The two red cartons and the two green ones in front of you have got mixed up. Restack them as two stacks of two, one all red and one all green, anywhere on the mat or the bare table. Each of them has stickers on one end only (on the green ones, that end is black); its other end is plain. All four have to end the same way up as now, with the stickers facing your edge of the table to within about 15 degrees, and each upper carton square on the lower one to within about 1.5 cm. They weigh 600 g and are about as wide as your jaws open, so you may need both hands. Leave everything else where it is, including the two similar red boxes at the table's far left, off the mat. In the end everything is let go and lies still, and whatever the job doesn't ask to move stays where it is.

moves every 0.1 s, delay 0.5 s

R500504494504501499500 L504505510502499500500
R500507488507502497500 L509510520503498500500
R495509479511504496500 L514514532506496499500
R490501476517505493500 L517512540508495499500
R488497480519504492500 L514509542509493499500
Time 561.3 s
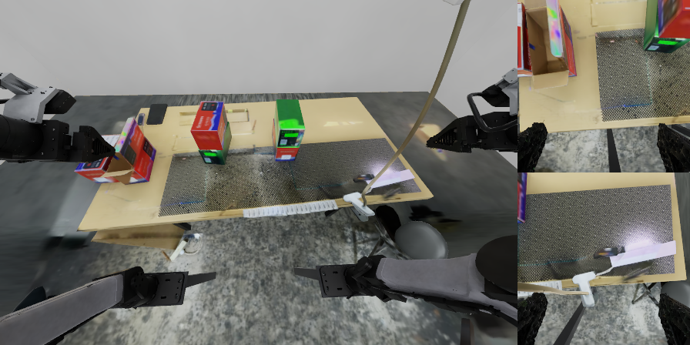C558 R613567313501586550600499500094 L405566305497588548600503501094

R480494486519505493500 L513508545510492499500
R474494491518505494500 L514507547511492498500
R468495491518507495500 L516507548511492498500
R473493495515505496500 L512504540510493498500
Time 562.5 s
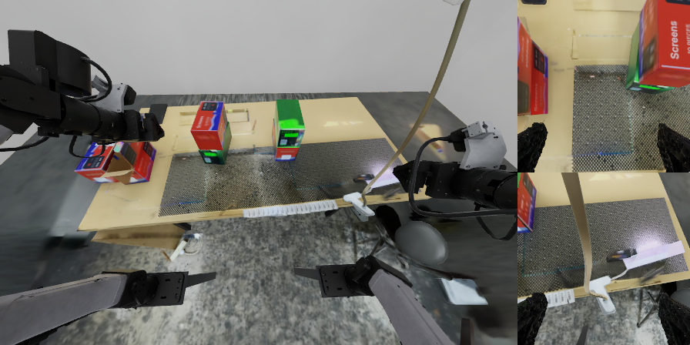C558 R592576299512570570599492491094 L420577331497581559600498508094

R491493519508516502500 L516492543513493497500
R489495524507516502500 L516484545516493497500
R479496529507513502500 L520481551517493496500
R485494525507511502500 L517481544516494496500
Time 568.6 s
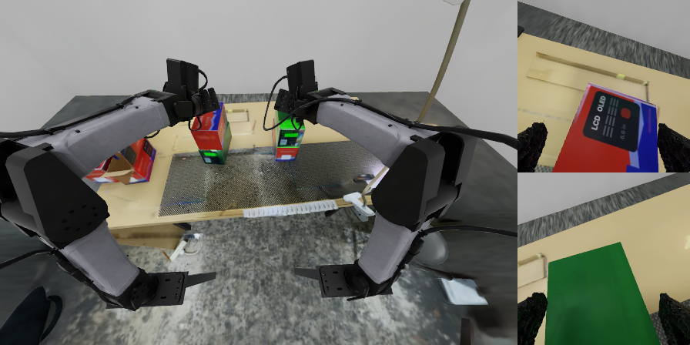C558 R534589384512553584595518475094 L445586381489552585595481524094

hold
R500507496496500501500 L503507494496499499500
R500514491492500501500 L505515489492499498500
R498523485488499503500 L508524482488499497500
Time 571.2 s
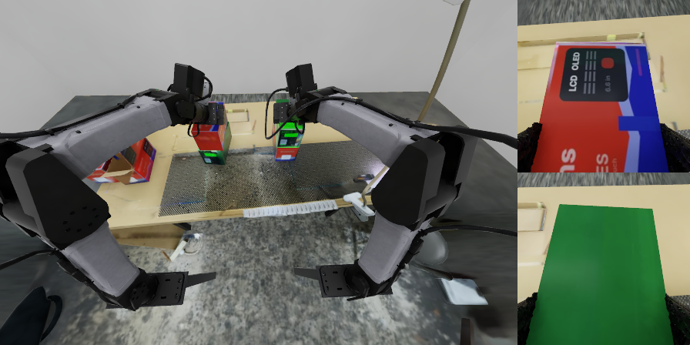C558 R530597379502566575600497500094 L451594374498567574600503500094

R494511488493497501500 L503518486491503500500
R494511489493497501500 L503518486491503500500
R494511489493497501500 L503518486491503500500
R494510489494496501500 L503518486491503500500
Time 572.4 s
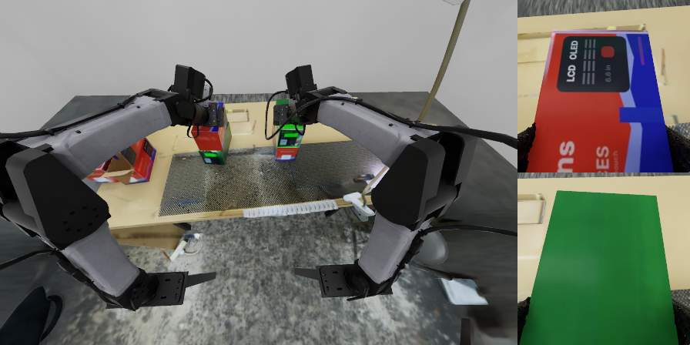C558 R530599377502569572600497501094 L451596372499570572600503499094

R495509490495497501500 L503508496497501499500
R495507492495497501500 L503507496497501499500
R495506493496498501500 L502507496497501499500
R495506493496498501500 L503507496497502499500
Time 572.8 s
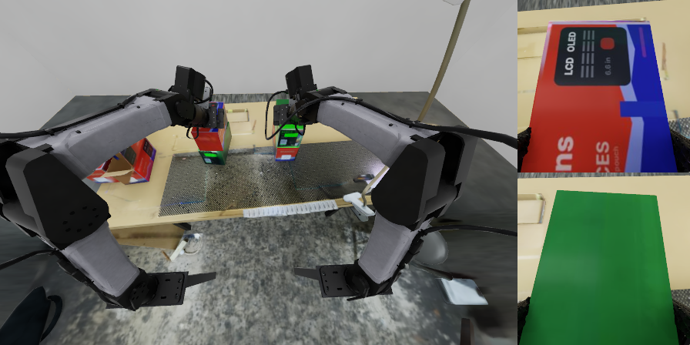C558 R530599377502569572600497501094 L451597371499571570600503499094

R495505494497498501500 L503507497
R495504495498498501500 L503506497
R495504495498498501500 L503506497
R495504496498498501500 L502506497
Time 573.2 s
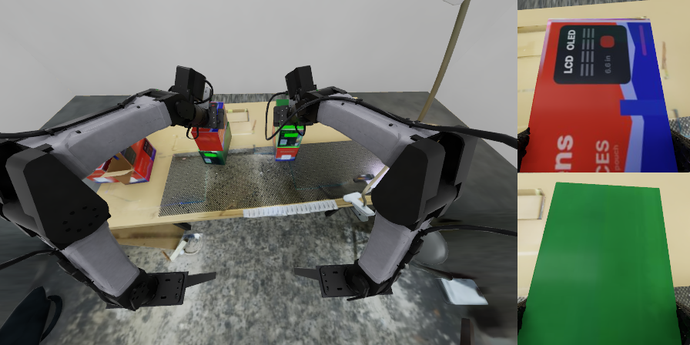C558 R530600376501571571600497501094 L451597371499572570600503499094

R495504496498498501500 L503506497
R495504496498498501500 L503506497
R496504496 L503506497
R497503497498499500476 L502505498499501500476
R498502498499499500476 L501503499499501500476
R496489503503499502480 L503493504503500499481
R495477508507500503483 L504483510507500498484
R494465512511500504484 L505473514510500497484
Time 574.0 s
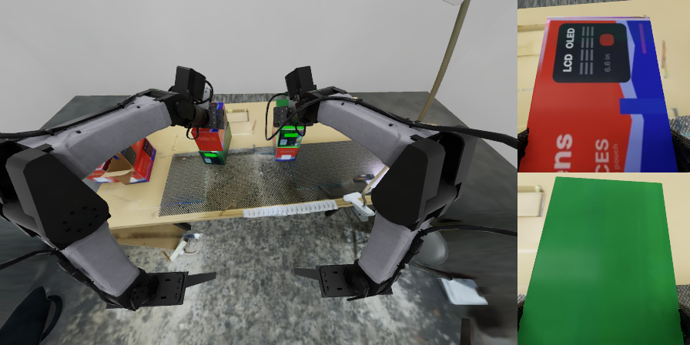C558 R530601376501571570600497502094 L452598371499572569600502498094

R493453515514500505484 L506462518513500496484
R494449514514500505490 L506455518513500496490
R494446513514501505490 L506447518514500496490
R495447515515501505490 L506448517515500496490
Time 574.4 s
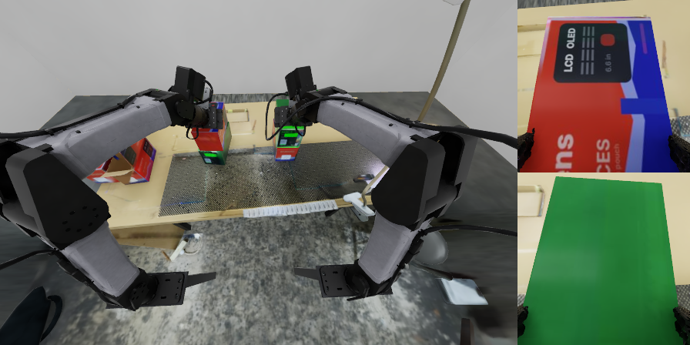C558 R530601376501571570600497502087 L451598371499572569600502499087

R496448517516502504490 L505449515515499496490
R496449518517502505490 L503449516517499496490
R497449519517502505490 L503449516517499496490
R497449519517502505490 L503449516517499496490
R497449519517502505490 L503449517517499496490
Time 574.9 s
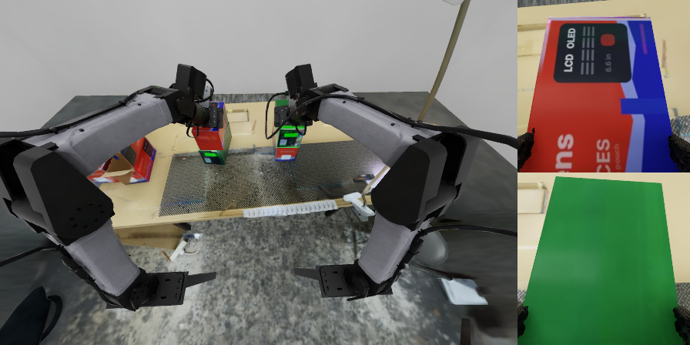C558 R530600375500573568600497503087 L452597371499573568600503498087

R496449519517502505490 L503449517517499496490
R497449520518502505490 L503449517517499496490
R497449520518502505490 L503442516517499496490
R497450520518502505490 L503436515517499496490
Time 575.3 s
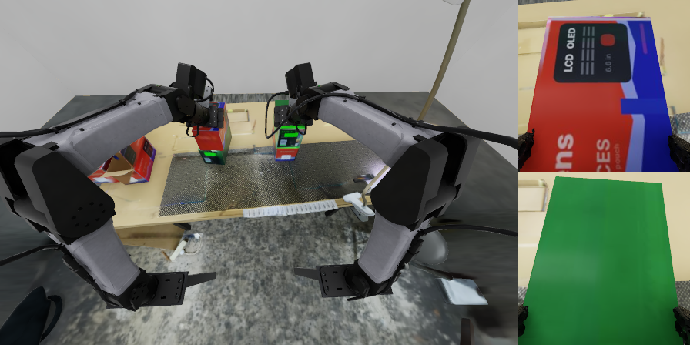C558 R530600374500574567600497504087 L452597371500574567600502497087

R497450520518502505490 L503439516517499496490
R497443519518502505490 L502440515517498496490
R497437519518502505490 L502443513515498497490
R497434519518502505490 L501447512515498497490
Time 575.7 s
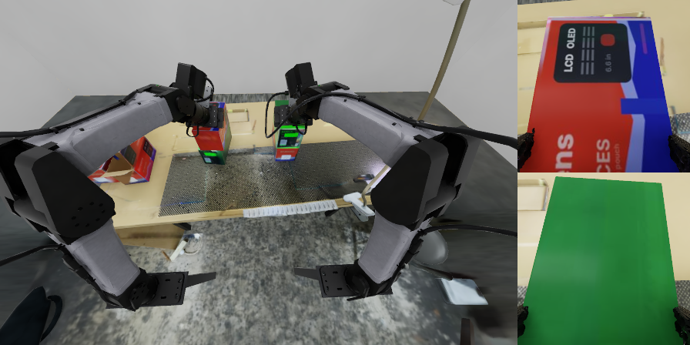C558 R530600374499574567600497504087 L452597371500574567600502497087

R498433519519503505490 L502451513515498497490
R499435519519503505490 L502457513515498497490
R499438518519503504490 L501458513515498497490
R499441518518503504490 L502456514516498496490
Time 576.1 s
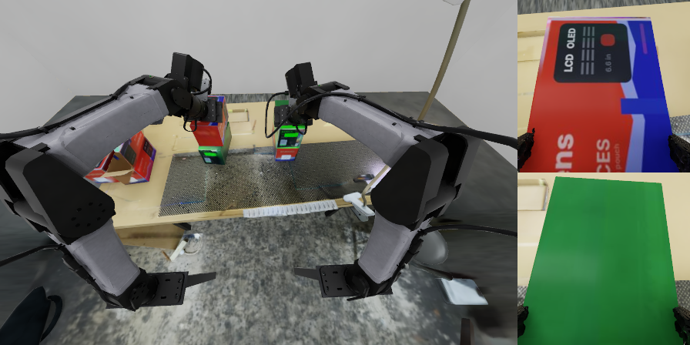C558 R530600374499574567600497504087 L453592372501573568600501497087

R499444519519503504490 L502456515516498496490
R499446519519503504490 L502455515516498496490
R499447519519503504490 L502455515516498496490
R499447519519503504490 L502455516517498496490
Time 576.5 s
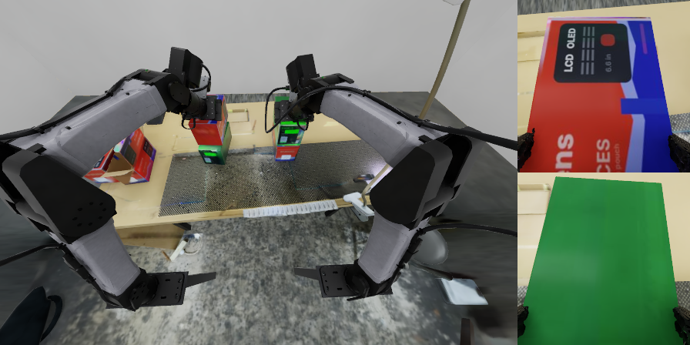C558 R529595374499574567600498504087 L452589371501574568600501497087

R499447519519503504490 L502455516517498496490
R499447519519503505490 L502455516517498496490
R499446520519503505490 L502455516517498496490
R499448519519503504490 L502455516517498496490
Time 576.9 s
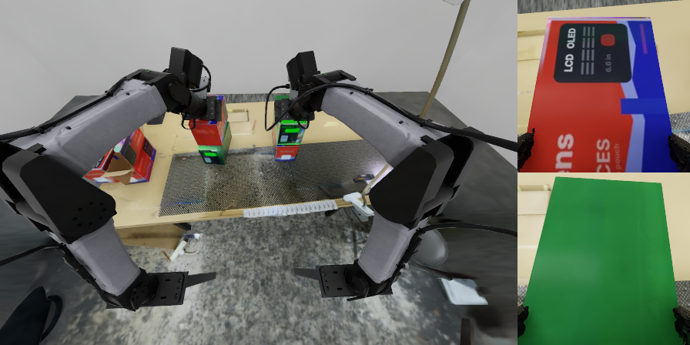C558 R529594374499575567600498504087 L452590371501574567600502497087

R499451518518503504490 L502455516517498496490
R500453517517503504490 L502455516517498496490
R500454517517503504490 L502457516516498496490
R500454517517503504490 L502461514515498497490
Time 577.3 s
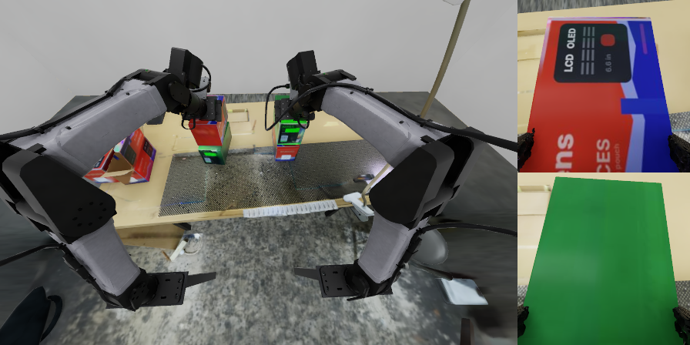C558 R529594374499575567600498504087 L452590371501574567600502497087

R500454517517503504490 L501467512513498497490
R500454517517503504490 L500473509511499498490
R500454517517503504490 L499475507510499498490
R500456517517503504490 L499475508510499498490
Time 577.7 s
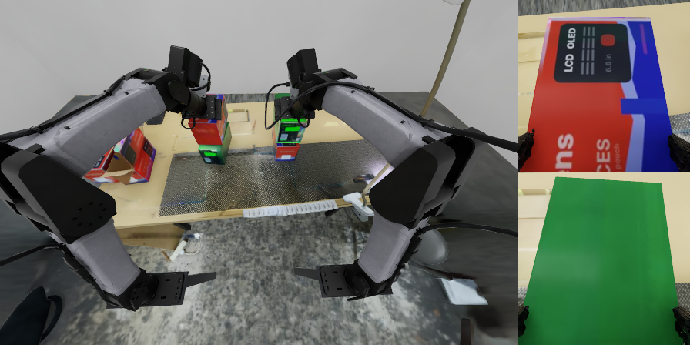C558 R529592374498574568600498504087 L453588371501573568600501497087

R500461515515503503490 L499475508510499498490
R500467513513502503490 L499475507510499498490
R499471510512502503490 L499475507510499498490
R499473509511501503490 L499475508510499498490
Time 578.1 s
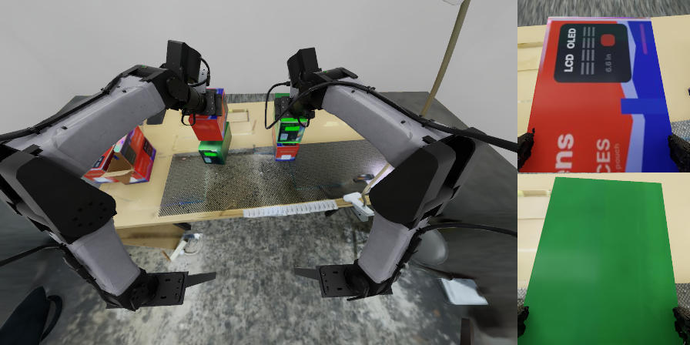C558 R529591375498573568600499504087 L453585373502570571600500497087

R499474509511501503490 L499476507510499498490
R499474509510501503490 L499475507510499498490
R499474508510501503490 L499476507510499498490
R499474508510501503490 L499476507509499498490
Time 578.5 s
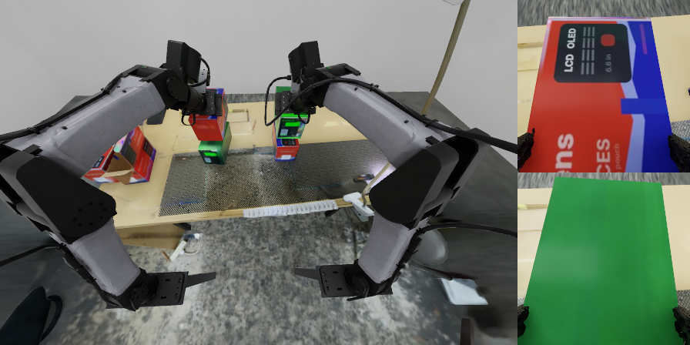C558 R529588376499570572600499503087 L453585373502570571600500497087

R499475508510501503490 L499476507509499498490
R496472499509501503490 L499476507509499498490
R493470490509501502490 L499476507509499498490
R488471478508501502490 L499476507509499498490
R485473466507501501490 L499476507509499498490
R483477459505501501490 L498478505508499498490
R482482459504502501490 L498481503507499499490
R487487467504503501490 L498483501505499499490
R488494467503504500490 L497485501504499499490
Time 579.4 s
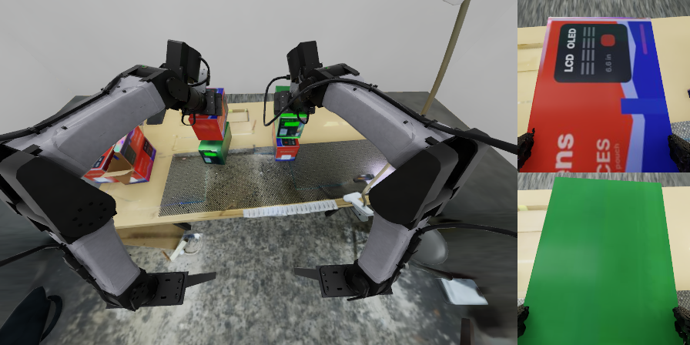C558 R528587376499569572600498503087 L453585373502570572600500497087

R489498466502505499490 L498487500504499499490
R487499464501505499490 L498488500504499499490
R494495473502504499490 L498488500504499499490
R495495472503504500490 L498488500503499499490
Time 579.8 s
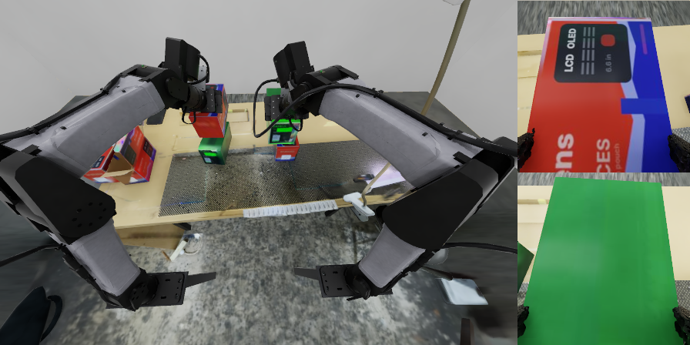C558 R520584365497568573600498506087 L454583375502567574600499498087

R497497470503505499490 L498489500503499499490
R495500465503506498490 L498489499503499499490
R497498473503505499490 L498489499503500499490
R497502471503504499490 L498489499503499499490
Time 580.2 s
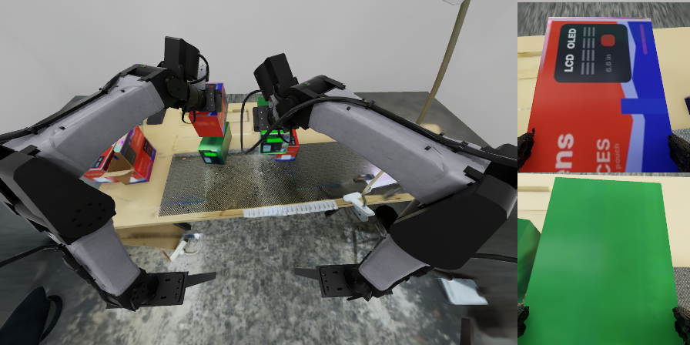C558 R510586354497570571600497507087 L454582375502566575600499498087

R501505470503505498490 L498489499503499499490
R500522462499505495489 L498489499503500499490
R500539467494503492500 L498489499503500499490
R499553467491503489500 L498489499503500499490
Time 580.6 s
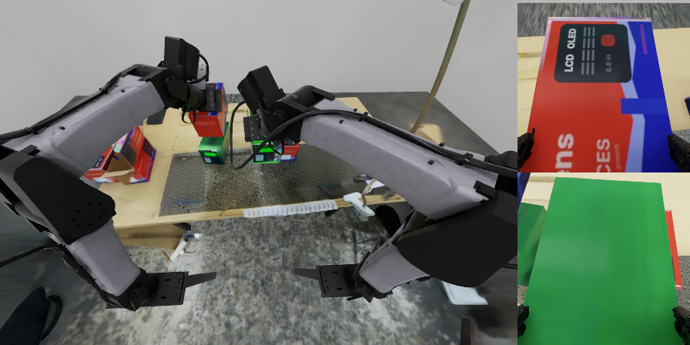C558 R503587345497570571600497508087 L454582375502566575600499498087

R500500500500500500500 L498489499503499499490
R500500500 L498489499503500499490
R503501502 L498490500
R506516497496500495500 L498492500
